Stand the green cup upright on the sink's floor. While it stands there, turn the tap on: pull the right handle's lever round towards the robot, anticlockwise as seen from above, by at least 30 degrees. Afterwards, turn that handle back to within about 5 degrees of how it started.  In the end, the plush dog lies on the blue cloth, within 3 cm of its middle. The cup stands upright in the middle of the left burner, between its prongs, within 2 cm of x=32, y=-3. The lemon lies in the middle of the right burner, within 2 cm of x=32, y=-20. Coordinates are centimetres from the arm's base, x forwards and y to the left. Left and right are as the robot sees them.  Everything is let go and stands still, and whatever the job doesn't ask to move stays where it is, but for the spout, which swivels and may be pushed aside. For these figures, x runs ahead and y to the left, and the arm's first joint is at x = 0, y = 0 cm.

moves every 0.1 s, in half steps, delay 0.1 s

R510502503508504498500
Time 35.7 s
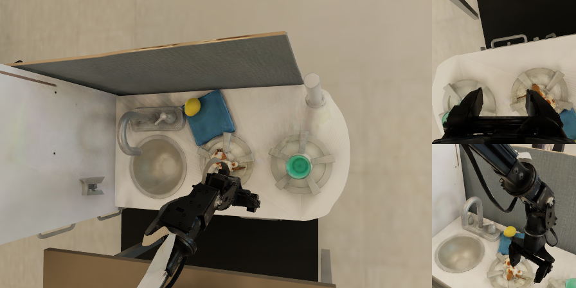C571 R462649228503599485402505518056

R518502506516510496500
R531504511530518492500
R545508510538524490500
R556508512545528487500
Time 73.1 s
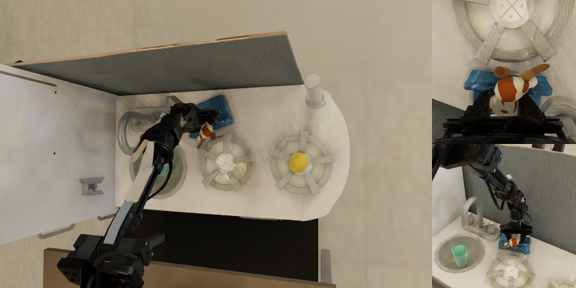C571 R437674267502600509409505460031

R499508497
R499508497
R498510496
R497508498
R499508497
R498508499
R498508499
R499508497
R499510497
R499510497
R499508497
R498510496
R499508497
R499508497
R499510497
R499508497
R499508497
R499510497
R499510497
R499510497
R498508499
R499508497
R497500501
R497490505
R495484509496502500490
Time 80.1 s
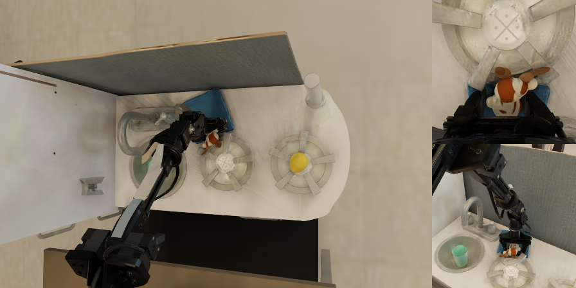C571 R438680262502600504407503463048

hold
R501492503
R502482504
R502486504
R501494503
R500496500
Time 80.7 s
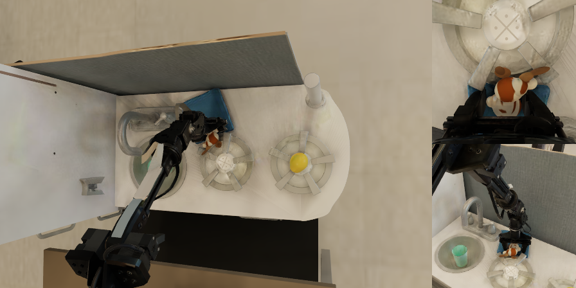C571 R438680262502600504407503463048

R502494501
R502494501
R502494501
R501494503
R502494501
hold
R502496501
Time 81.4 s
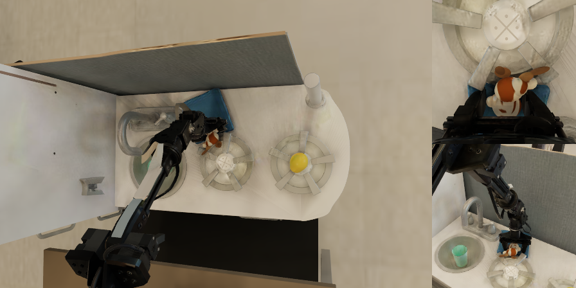C571 R438680262502600503407503464048

R501496503
R501496503
hold
R501496503
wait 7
R500494507
R501488514
R499492509
R495498504
R496500500
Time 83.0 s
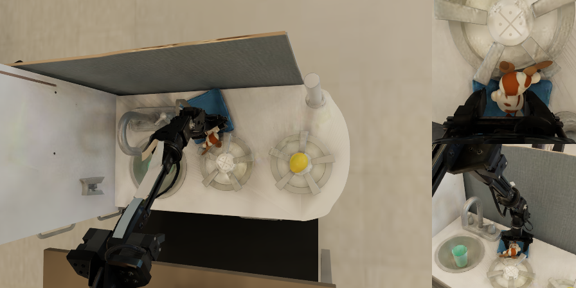C571 R439679263502600503407503464048

R496498500
R496498502
R495500504
R495500501
R496500502
R496498502
R496500500
R495500501
R496500502
R496500502
R496500502
R495500501
R495500501
R496500502
R495500501
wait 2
R496500502
R493500500503498499500
R488500500503496499500
R491500499500496500479
R497500501500498500479
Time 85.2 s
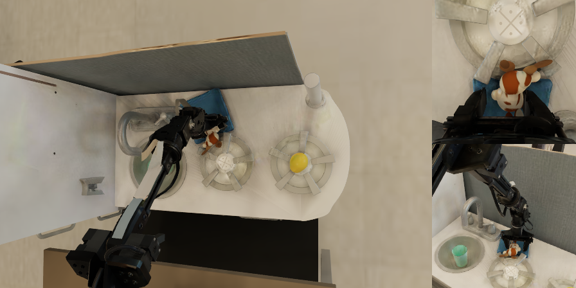C571 R439678264502600503407503464038

R497502501500500500489
hold
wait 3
R497500501500500500494
R498500499500500500494
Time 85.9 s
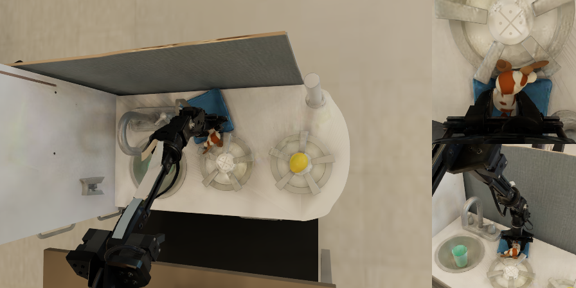C571 R439678264502600503407503464028

R499500497500498500495
R498500499500498500505
hold
R499492502
R498484503
R497480505
R497476505
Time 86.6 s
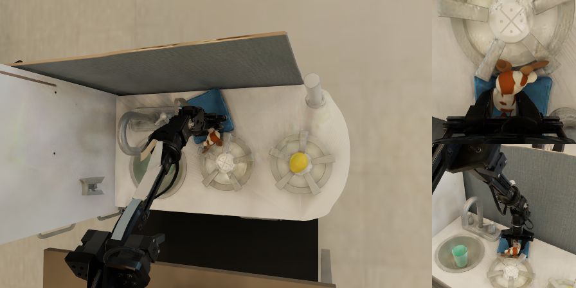C571 R439677264502600504407503464028

R496488502
R496496502
hold
R497502498
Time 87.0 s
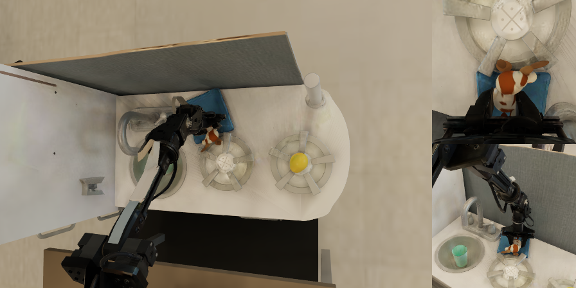C571 R439675265502600504407503464028

hold
R497502498
R498502496
hold
R497500498
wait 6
R492500514503498499500
R486498529507496500500
R481496537509496501500
R482500536507496500500
R486508529507496500500
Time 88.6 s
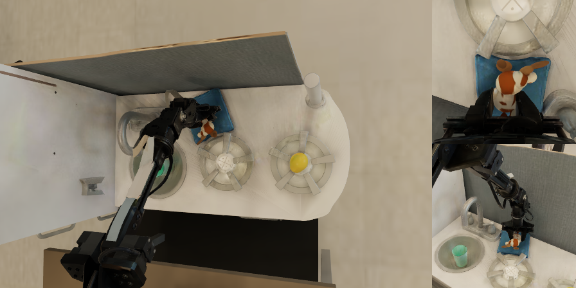C571 R436674271501600509408505462028

R486514524504496500500
R489524515
R491530507503496499500
R499518502500498500500
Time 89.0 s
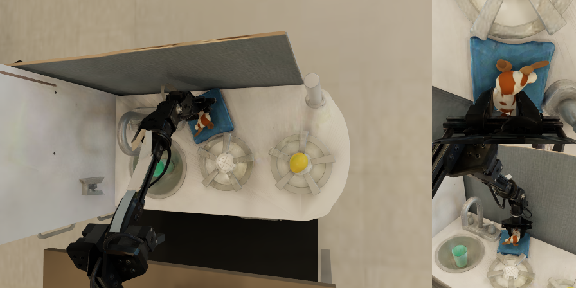C571 R434677273501599510409505460028

R505504499
R508498502
R507500504
R503502502
R505500503
R504500500
R505500503
hold
R505500503
hold
R502500504
hold
R502500501500502500529
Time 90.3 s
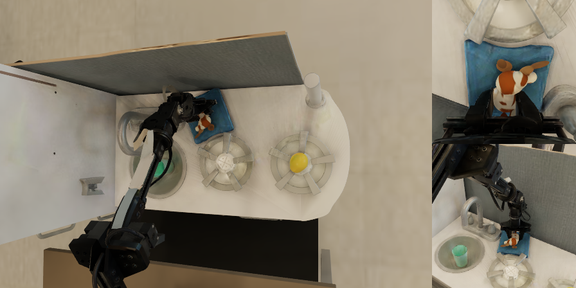C571 R433678273501599510409505460028

R504500500500502500529
R502500501503502499517
R500500500
hold
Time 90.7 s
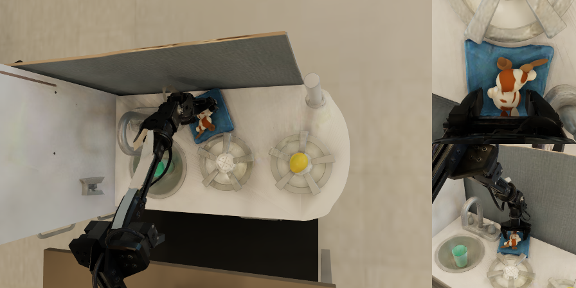C571 R433678273501599510409505460055

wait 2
R504478500
R502454501
R493434480506502501500
R485430454512504500500
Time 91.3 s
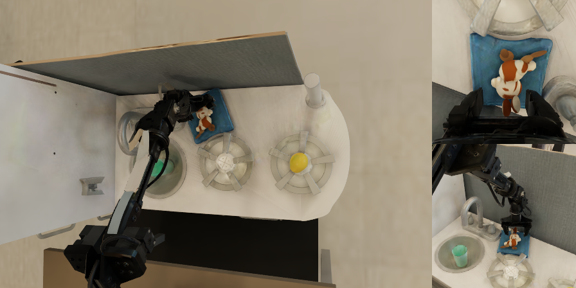C571 R434671272501599512408506461055

R473454415521506503500
R460474391529504506500
R443492376527498509500
R431498383530494513500
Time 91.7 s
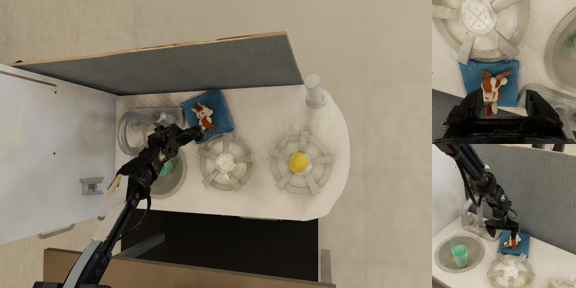C571 R427665253498595532406509467055

R412514400527488518500
R393528417524478519500
R400540441519474516500
R416550458512478512500
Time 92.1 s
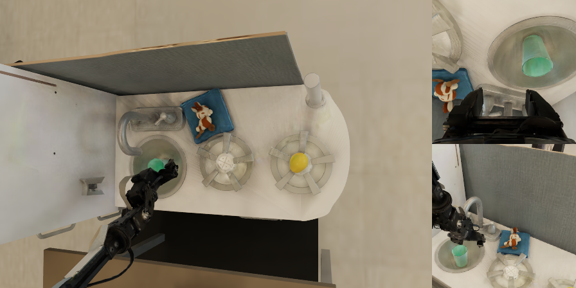C571 R407668239480584551409503460055

R446554482503486506500
R467552501499492502500
R488528509
R502508504498500499500
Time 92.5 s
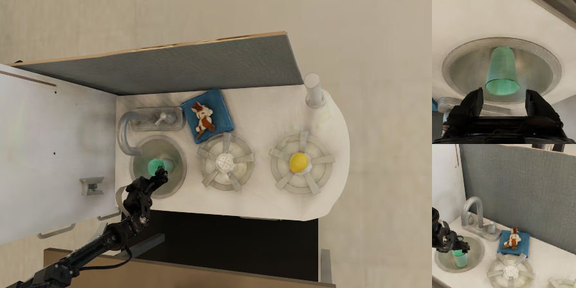C571 R400677237475583551411501454055

hold
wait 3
R497516510
R493532519
R494538518
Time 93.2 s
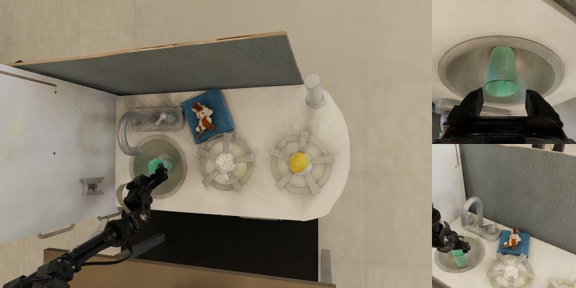C571 R399679239475582551411501454055

R495536516
R495532516
R496530514
R500518507500502500475
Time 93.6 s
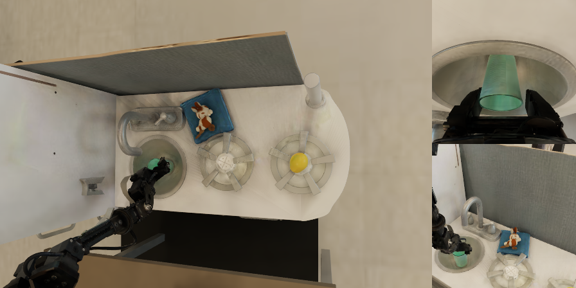C571 R397685242475582551411501454055

R502508504500502500475
R503504502498500499484
R502504501498500499484
R502502501500502500485
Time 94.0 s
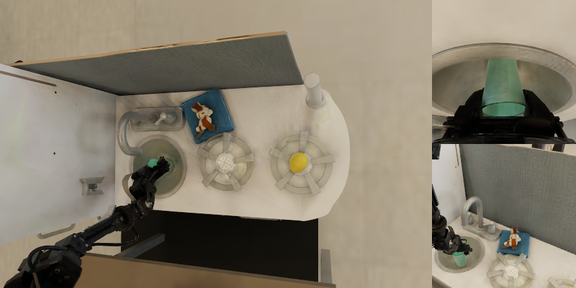C571 R397686243475582551411501454047

R505478499
R510454494
R518432485
R524418479501504498490
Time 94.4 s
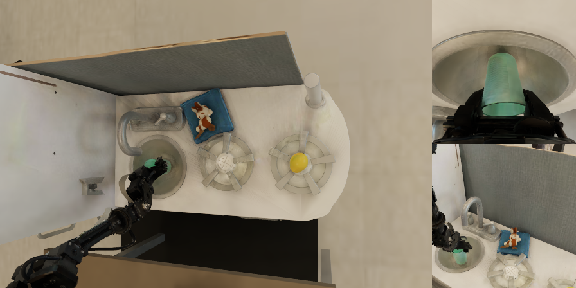C571 R398681242475582551411501454047

R546406476501512498490
R566396478502520501490
R601422501502536501490
R625452524503546499490
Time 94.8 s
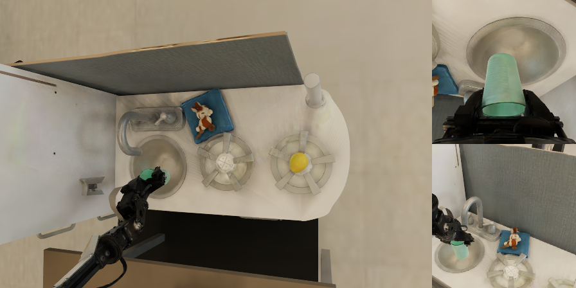C571 R410661239481582555406501465047

R639472532500552500490
R641478532500554500490
R623490531500544500490
R607498528500538500490
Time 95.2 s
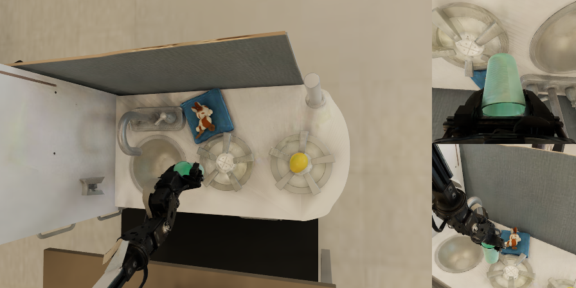C571 R436657244500583556400502498047

R571520518501524498490
R537544508500514500490
R510534499
R499510497497500501490
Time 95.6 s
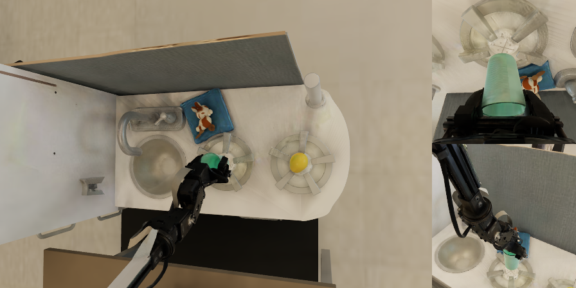C571 R445662246506583555400502509047

hold
hold
hold
hold
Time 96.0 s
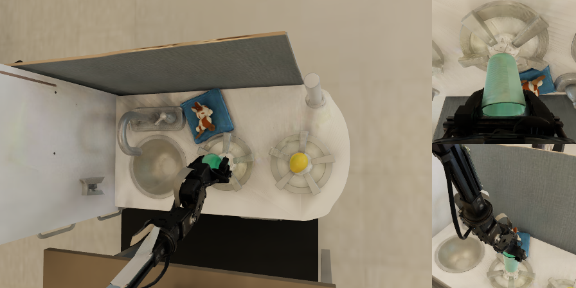C571 R445663246506583555400502508047

R502512501
R501524503
R502526504
R500524500
R501512498500500500514
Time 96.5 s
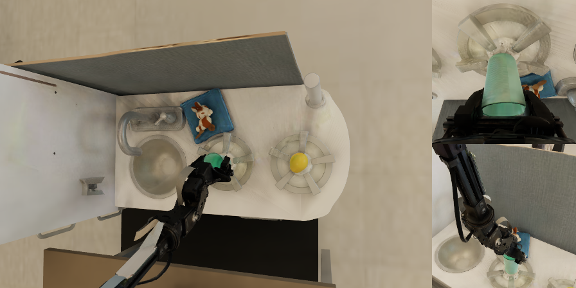C571 R445666246506583555400502508047

R501504498500500500511
R503500499502500501508
hold
hold
